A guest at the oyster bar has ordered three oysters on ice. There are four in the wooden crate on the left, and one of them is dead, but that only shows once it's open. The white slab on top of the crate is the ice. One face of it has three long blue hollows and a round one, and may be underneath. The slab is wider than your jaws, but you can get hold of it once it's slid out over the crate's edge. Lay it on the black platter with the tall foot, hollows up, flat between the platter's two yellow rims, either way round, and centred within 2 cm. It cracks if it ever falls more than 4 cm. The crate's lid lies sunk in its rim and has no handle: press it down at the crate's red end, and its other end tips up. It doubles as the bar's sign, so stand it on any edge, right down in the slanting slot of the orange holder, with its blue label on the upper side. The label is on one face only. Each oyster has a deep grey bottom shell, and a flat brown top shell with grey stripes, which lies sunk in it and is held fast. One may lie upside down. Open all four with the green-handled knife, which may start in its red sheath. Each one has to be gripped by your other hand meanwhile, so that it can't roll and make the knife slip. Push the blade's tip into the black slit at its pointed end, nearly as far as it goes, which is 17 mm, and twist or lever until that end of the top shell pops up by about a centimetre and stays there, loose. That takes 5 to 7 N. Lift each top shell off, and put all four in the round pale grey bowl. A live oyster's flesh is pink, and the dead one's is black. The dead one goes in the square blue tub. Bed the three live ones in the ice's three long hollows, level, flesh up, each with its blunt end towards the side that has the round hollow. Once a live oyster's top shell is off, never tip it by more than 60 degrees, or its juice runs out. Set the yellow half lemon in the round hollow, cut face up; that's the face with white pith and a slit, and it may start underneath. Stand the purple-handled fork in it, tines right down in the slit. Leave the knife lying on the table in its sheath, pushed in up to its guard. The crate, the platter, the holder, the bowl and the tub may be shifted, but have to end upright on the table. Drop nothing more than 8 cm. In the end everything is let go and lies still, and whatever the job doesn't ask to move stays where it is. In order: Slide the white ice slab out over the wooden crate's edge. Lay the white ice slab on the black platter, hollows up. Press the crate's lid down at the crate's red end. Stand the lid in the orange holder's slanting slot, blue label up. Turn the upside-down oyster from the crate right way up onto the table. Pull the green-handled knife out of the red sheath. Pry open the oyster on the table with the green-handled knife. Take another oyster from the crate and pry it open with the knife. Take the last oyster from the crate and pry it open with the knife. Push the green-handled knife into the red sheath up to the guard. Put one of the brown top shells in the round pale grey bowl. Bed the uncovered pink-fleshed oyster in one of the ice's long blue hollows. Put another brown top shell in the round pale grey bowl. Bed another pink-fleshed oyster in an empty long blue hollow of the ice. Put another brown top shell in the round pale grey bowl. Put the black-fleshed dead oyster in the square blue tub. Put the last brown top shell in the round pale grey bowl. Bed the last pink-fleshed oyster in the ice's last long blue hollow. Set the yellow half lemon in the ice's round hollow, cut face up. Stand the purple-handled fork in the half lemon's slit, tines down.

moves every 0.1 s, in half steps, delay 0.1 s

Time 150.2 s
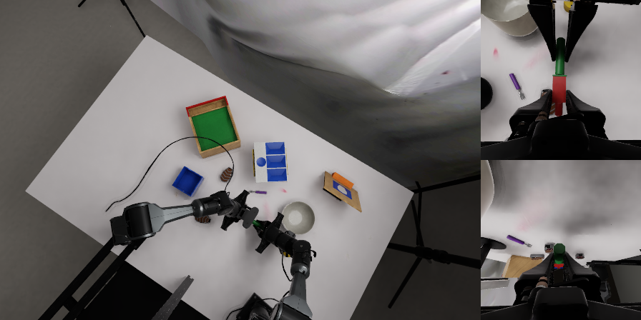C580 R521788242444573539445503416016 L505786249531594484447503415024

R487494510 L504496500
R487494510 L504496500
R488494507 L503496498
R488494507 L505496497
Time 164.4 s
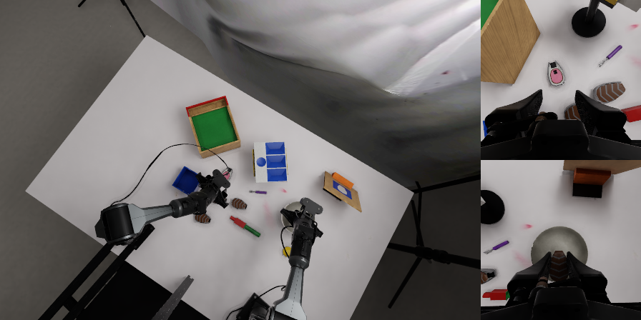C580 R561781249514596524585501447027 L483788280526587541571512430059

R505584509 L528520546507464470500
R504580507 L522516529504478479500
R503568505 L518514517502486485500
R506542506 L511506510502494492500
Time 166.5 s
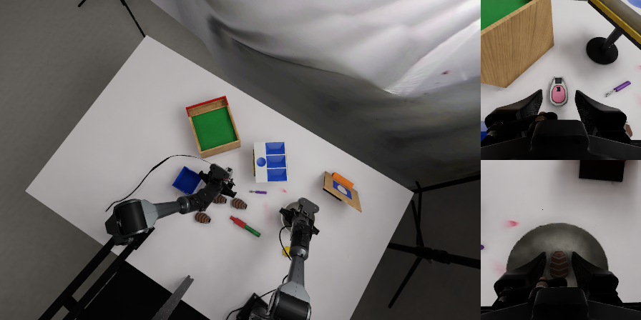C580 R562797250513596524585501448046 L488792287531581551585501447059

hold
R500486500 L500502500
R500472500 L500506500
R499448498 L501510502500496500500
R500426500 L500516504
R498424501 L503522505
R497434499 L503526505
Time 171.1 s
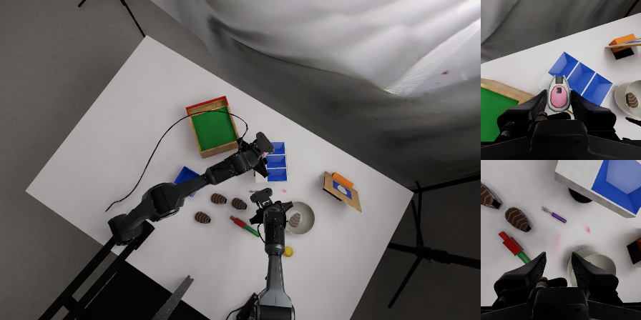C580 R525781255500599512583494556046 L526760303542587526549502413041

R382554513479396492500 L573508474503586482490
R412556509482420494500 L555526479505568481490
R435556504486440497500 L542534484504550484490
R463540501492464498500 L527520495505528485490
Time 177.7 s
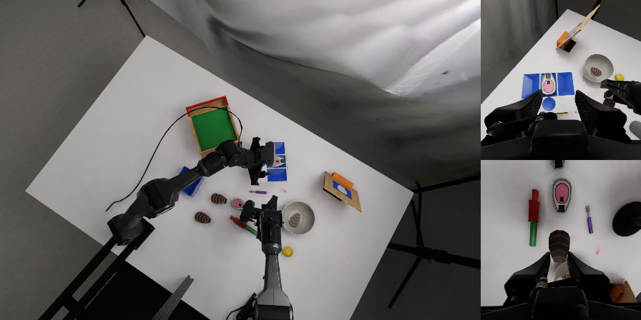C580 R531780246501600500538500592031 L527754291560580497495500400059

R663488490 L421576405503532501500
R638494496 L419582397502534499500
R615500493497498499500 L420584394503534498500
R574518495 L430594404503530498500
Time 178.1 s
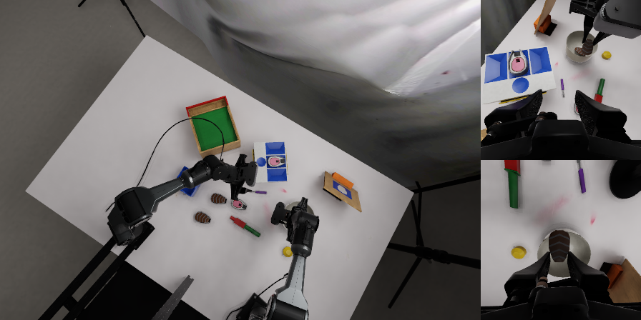C580 R559779244501600500538500592031 L510768274557581486477499403059

R545534496 L439604415503528498500
R523556500 L457606437502520499500
R514570503 L471604452500516500500
R508568502 L486580469500510500500
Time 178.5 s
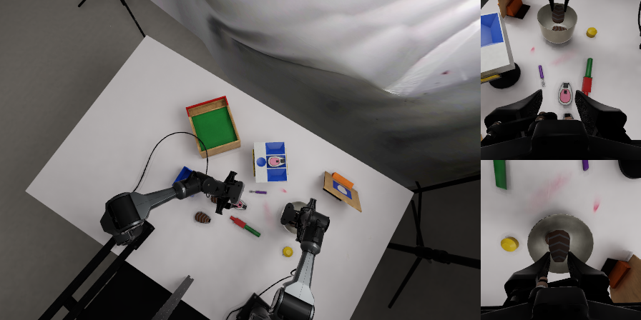C580 R563785244501600498538501593031 L501782264556581481466501406059

R507556500 L491566477498508501500
R505534501 L494540483498506501500
R505518501 L496524486
R504508500 L497516488
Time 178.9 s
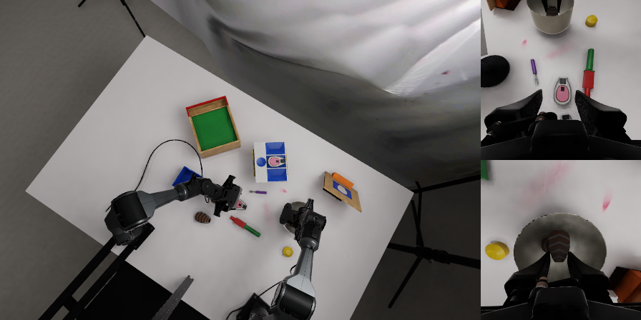C580 R563794244501600498537501593031 L500789262557580480464503407059

R503504498 L497516488498504504500
R505504497 L497516488496502505500
R505502497 L498514489
R503502498 L498508492
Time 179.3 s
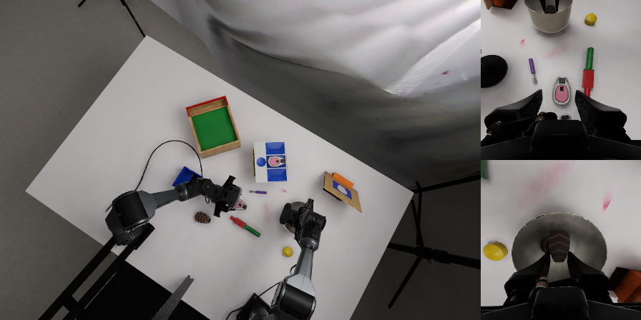C580 R564794244501600498537501593031 L500791261556580480463502407059

L499504494
L500500496
hold
hold
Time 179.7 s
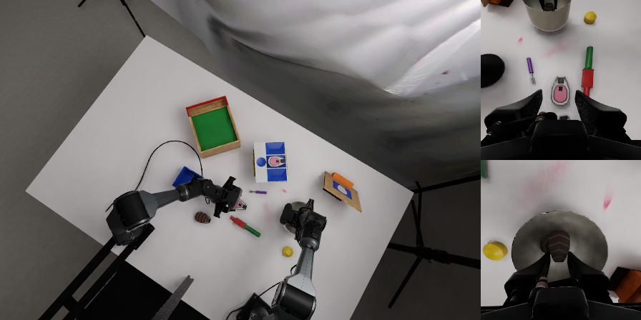C580 R564794244501600498538501593031 L499791261556580479463502407059

hold
hold
hold
hold
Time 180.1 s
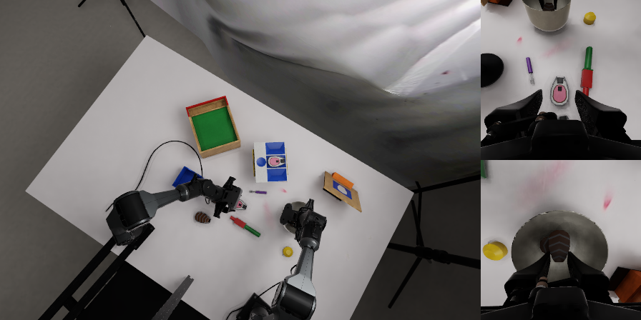C580 R564794244501600498538501593031 L499791260555580479463501407059

R500500500500500500516
R500500500500500500516
R500500500500500500509
hold
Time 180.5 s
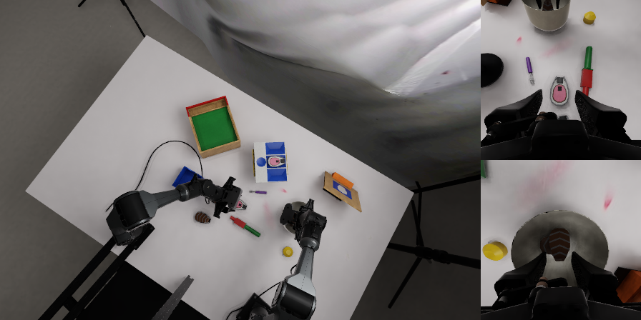C580 R564794244501600498538502593046 L499791260555581479463501407059

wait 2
R500486500 L500502500
R500474500 L502504499500502500500
R500458500 L503512498
R500440500 L506516499500502500500
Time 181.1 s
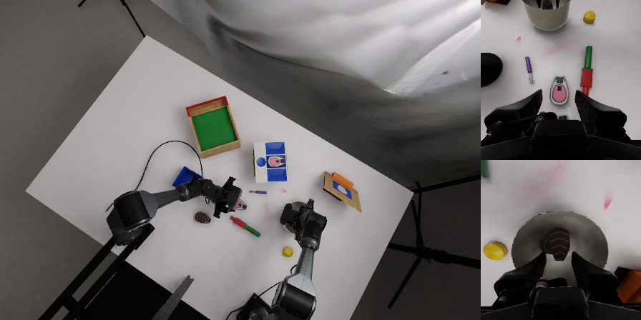C580 R564794244500600498538502593046 L499792260555581478462501407059

R500438500 L509520499
R500444500 L512522500501502497500
R502462499 L514522503
R500476500 L515520505
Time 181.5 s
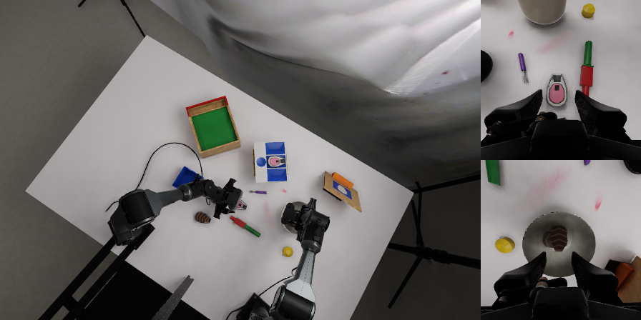C580 R564786244501600498538501593046 L499796259553581476460499408059

R500484500 L512510509504498495500
R500486500 L511502510504498495500
R500486500 L508498509504498495500
R500486500 L508498509
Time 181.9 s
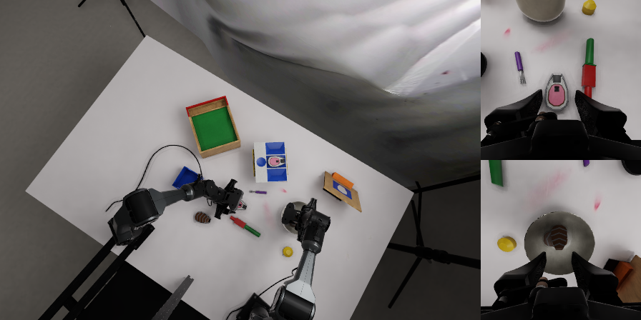C580 R564785244500600498538502593046 L500799259554581476460499408059

R500488500 L505498509
R500492500 L505498509
L504498507
L503498505
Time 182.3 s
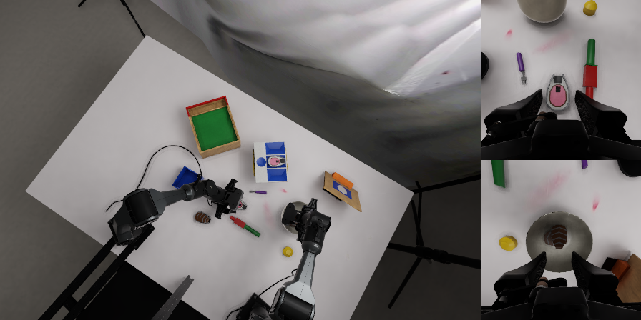C580 R564784244501600499538501593046 L500799259555580477460500408059

L502498503500498500460
L501498502500498500460
L501498502500500500460
L501498502500500500460
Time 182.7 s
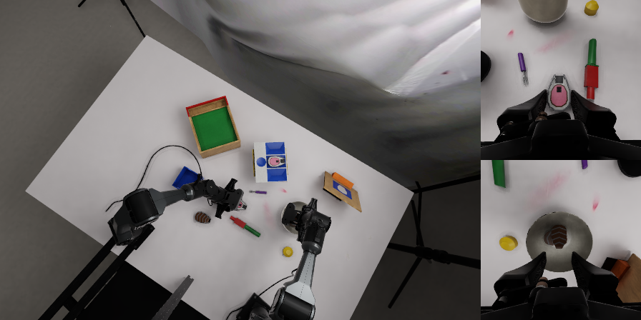C580 R564784244501600498538501593046 L501799260555580477461501408042

L500498500500500500460
L500500500500500500460
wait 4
L500492500
L500484500
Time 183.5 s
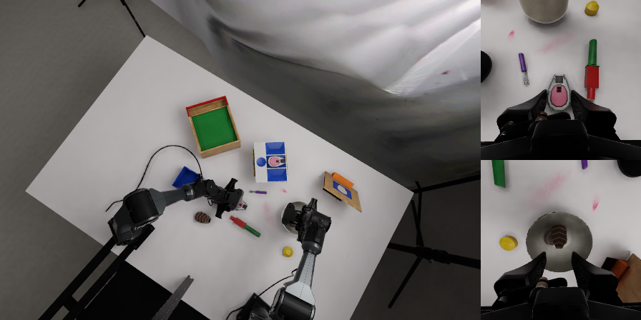C580 R564784244501600499538501593046 L501798260555580478461501408042

L500466500
L500450500
L503426501
L505412501501500497490
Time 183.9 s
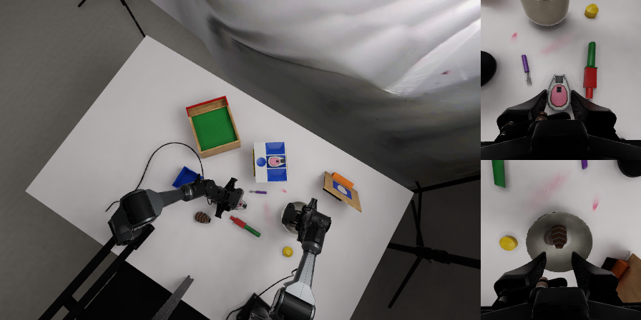C580 R564784244501600499538501593046 L501793260555581478461501408042

L516398511500494500490
L527388521500488500490
L548382537499480498490
L564380548499474498490
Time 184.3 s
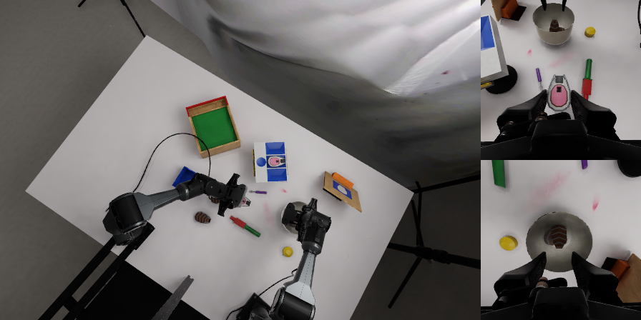C580 R564784244501600499538501593046 L505779263556581481465502406042

L584388561499468498490
L597402572498462501490
L598436574497462502490
L593456572497460502490
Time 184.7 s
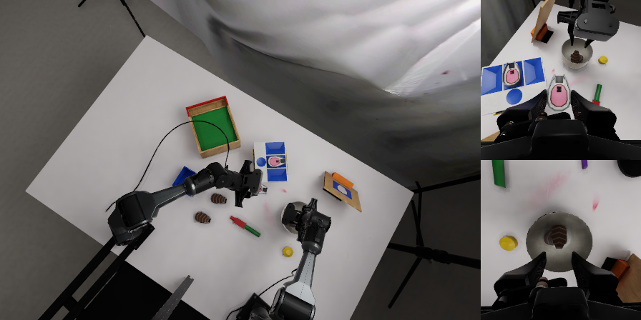C580 R564784244501600499538501593046 L520760274560579491482503402042

L578492560497466502490
L565520549497472502490
L545542531498482501490
L531550521498488501490
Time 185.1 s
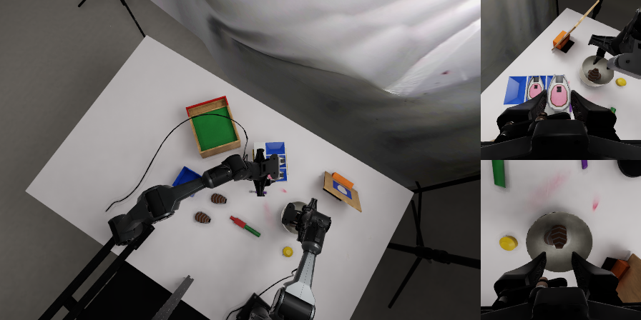C580 R564784244501600499538501593046 L534760285560580502501502400042

L518532510500494500490
L515510505
L511494503
L510488501504500495490
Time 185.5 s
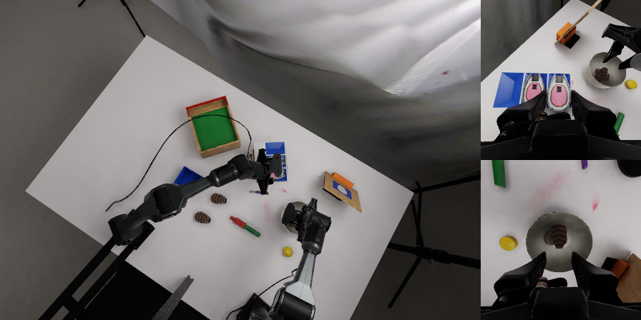C580 R564784244501600499538501593046 L535767286558581503504500400042

L508490502504500495490
L507490500
L507492500
L504492500
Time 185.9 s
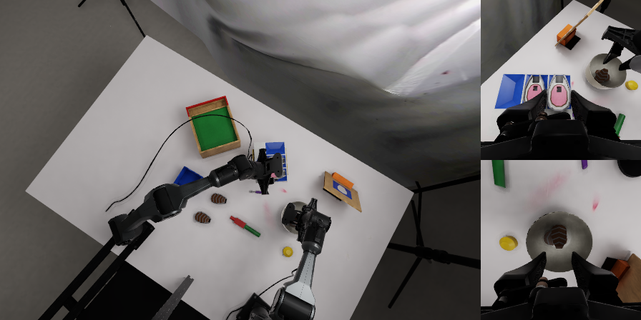C580 R564784244501600499538501593046 L536766286559581504504501400042

L503494501
L500496500
hold
hold
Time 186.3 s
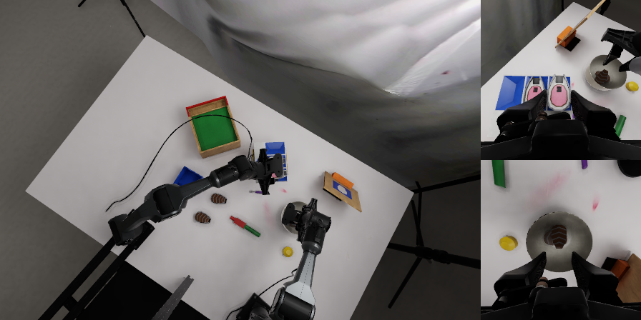C580 R564784244501600499538501593046 L537766287560580504504502400042

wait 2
L499500498
L499502498
L501506497
L501508497
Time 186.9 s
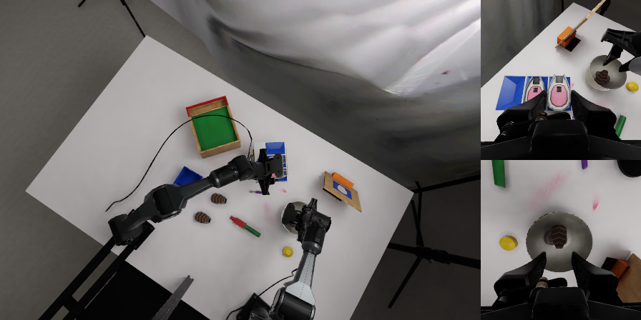C580 R564784244501600499538501593046 L537766286560580504505502400042

L502512499
L502516499499500498490
L500520500
L502524499
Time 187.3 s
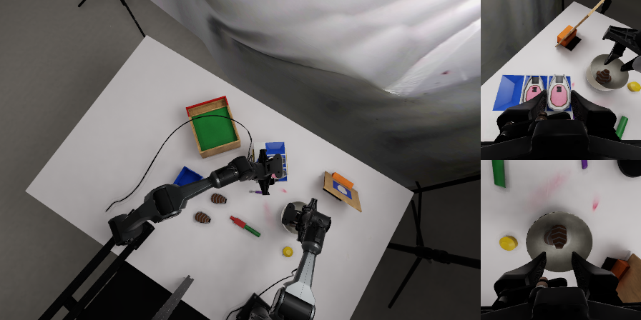C580 R564784244501600499538501593046 L537768286560580505505502400042

L502518499
L502512499
L502508499
L502506499
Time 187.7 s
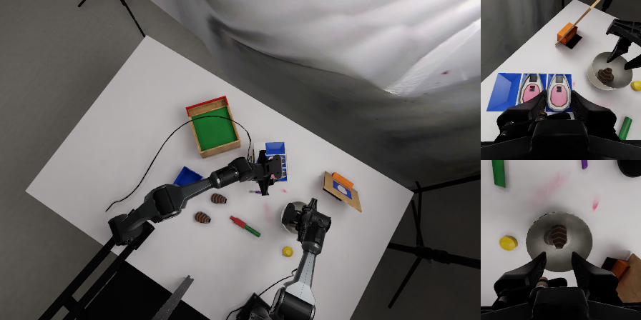C580 R564784244501600499538501593046 L537770286560580505505502400042

hold
hold
hold
hold
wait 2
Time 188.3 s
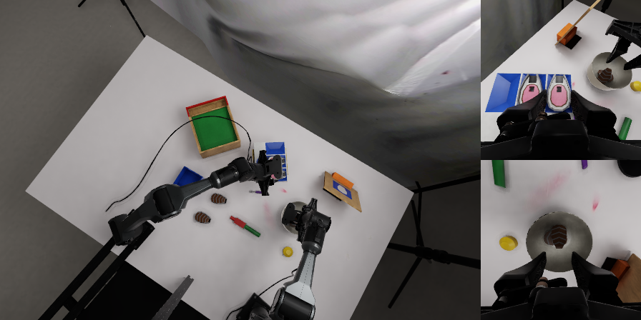C580 R564784244501600499538501593046 L537770286560580504505502400042

hold
L499504503
L499504503
L499504503
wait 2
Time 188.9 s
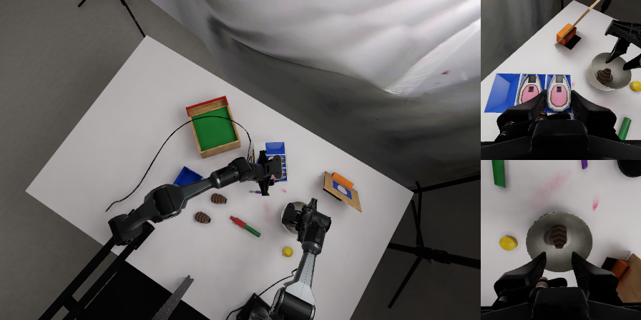C580 R564784244501600499538501593046 L537770286561579504505502400042

hold
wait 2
L500500500500500500514
L500498500500500500509
L500500500500500500507
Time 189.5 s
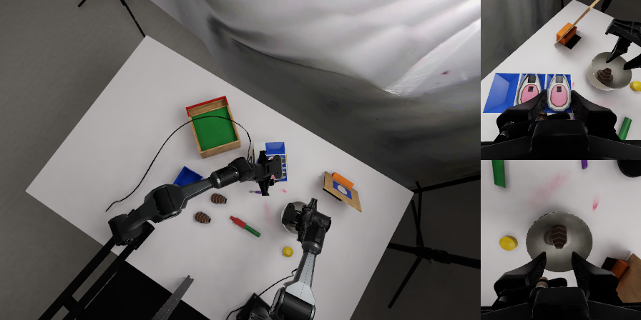C580 R564784244501600499538501593046 L537771286560580504504502400051

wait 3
L499494498
L499488498
L500480500
L498474501
L494458501
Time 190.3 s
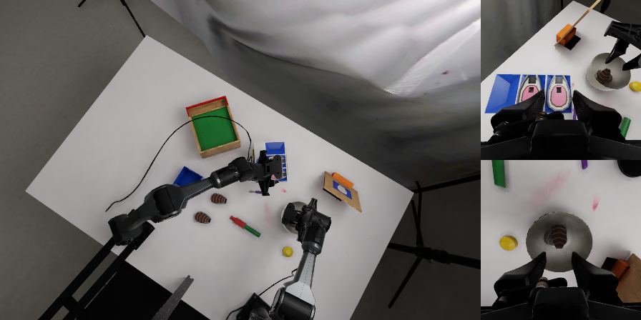C580 R564784244501600499538501593046 L537769286561579504504502400050

L489450502
R488494503 L483420506501496502500
R475488506 L475394513
R443482514500498500500 L464388522500492500500
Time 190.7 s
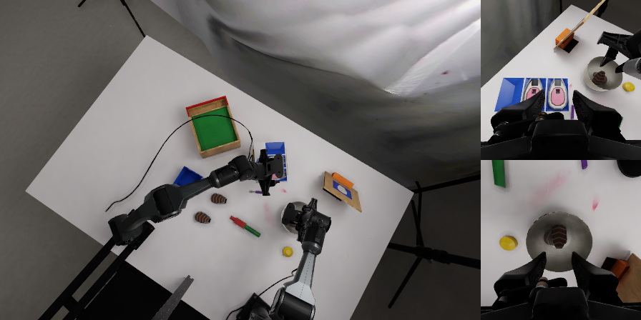C580 R564783244501600499538501593046 L537762286560580503504501400050

R412478521500496500500 L457400529500492500500
R374486527498494501500 L456446531501490502500
R352496529498494501500 L458484530501490502500
R338514530497494502500 L466510521501492502500
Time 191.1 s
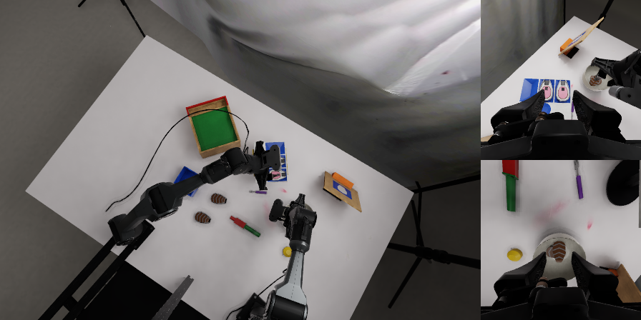C580 R546780249500600500534499594046 L531749290561579505508501400050

R335528529497494502500 L475520517501494502500
R337538531498494501500 L486512511
R335544537500494500500 L492498507
R336544541502494499500 L495490503
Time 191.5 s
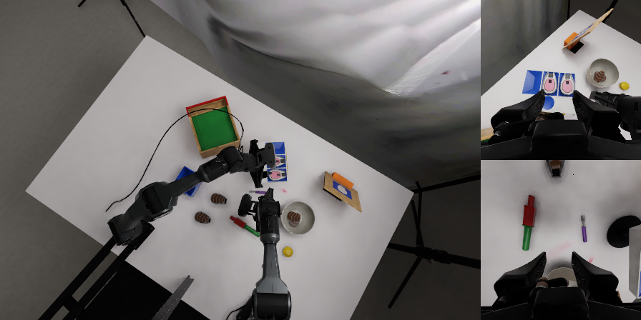C580 R522783253499600498530502596046 L529753292559581506510501401050

R335542544502492499500 L497486502
R353538540502494499500 L497488502
R371534534500494500500 L497488502
R409526520 L497490502
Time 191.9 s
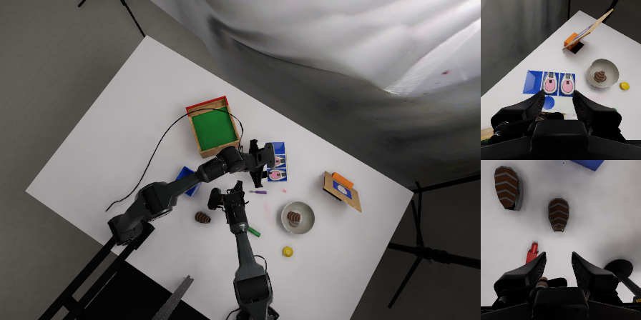C580 R496789260499600500524500597046 L528752292559580507510501401050

R441520510 L497496502
R471514501
R488510500
R496508498
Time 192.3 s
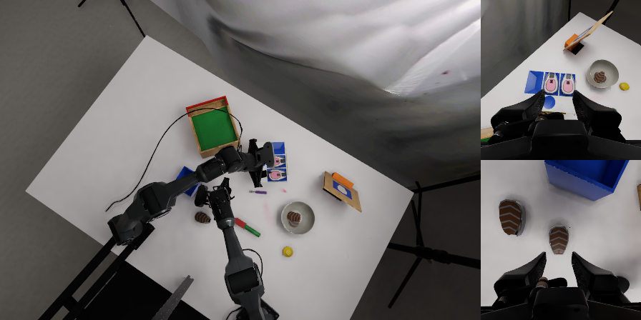C580 R486791263498600500523500597046 L528751292560580507511501401050

R499508498
R501510497
R501510497
R499508498
R499504498
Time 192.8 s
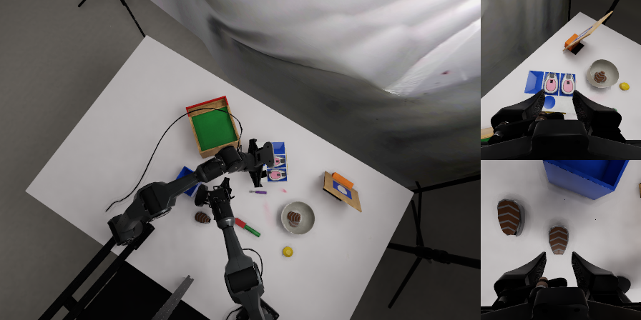C580 R486792263499600499524501597046 L528751292560580507511501401050

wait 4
R498502501
R498504501
R498512501
R498520501
R498524501
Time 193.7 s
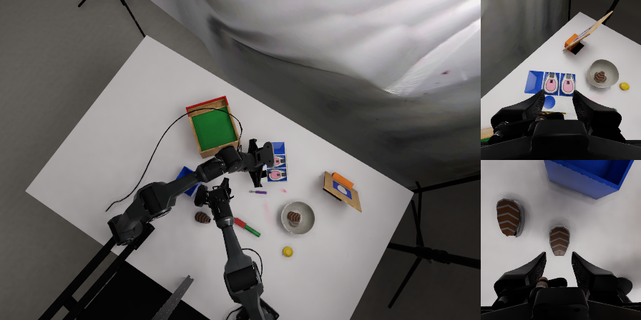C580 R486793262500600499524502597046 L528751292560580507511501401050

R498528501
R498526501
R498522501
R500516500
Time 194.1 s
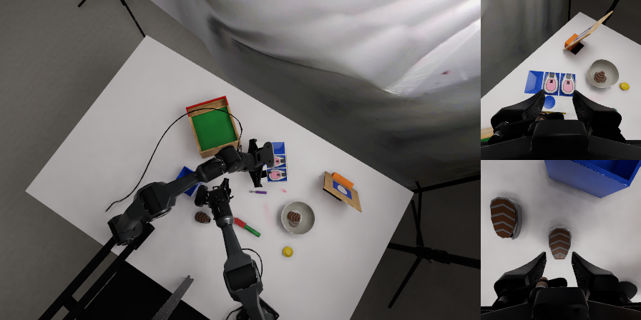C580 R486796262500600498524502597046 L528751292560580507511501401050

R500510500
R500508500502500499495
R500508500502500499495
R500508500502500499495
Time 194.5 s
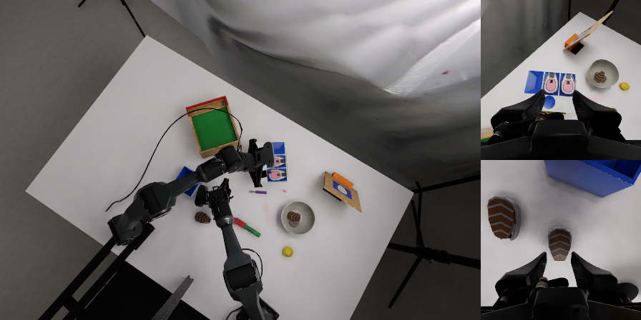C580 R486796262500600498524502597043 L528751292560580507511501401050

R500506500501498502495
R500502500501500502495
R500502500500500500495
R501500502500500500495
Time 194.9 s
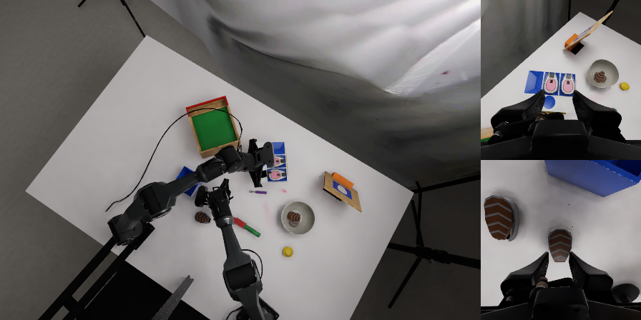C580 R486797262500600499524501597036 L528751292560580507511501401050

R500498500500500500495
R500498500500500500495
R501498502500500500495
R500498500500500500495
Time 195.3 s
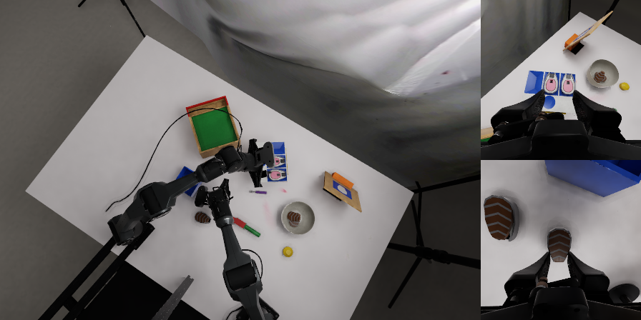C580 R486797262500600499524501597031 L528751292560580507511501401050

R500498500500500500495
R500498500500500500508
hold
hold
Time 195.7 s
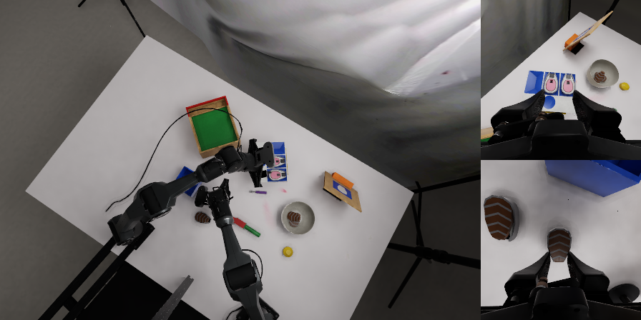C580 R486797262500600499524501597031 L528751292560580507511501401050

hold
R500492500
R500484500
R501474502
R503464501
R523458495501502502500
R540458490502504503500
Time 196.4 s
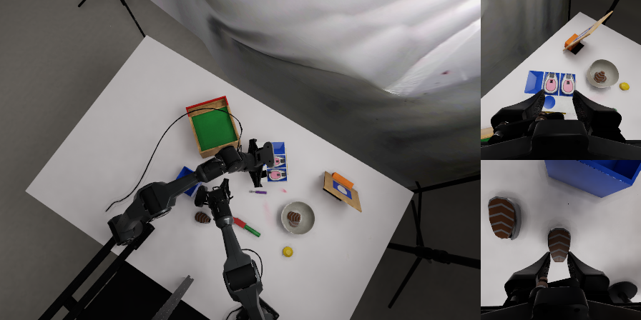C580 R486795262500600499524501597031 L528751292560580507511501401050

R580464477502510503500
R612474469500514504500
R639476463502518508500
R653474463505518509500
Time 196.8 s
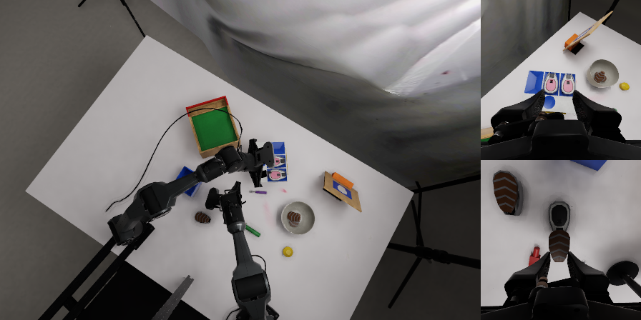C580 R502789257499600499531502595031 L528751292560580507511501401050

R658472460506520510500
R658472460507520508500
R658472460507518508500 L492506495
R657472459507518508500 L486512492501502502500
